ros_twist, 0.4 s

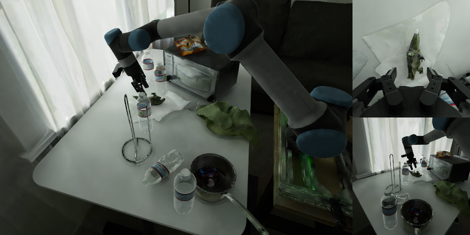R 730 -52 94, -35 -12 -93, 32 -95 0, 66. Camera 288 693 682, 26 -69 -67, -94 -35 0

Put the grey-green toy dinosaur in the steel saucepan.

twist: {linear: {x: 0.003, y: -0.005, z: -0.009}, angular: {x: 0.00, y: 0.01, z: 0.00}}
gripper: {position: 0.066}
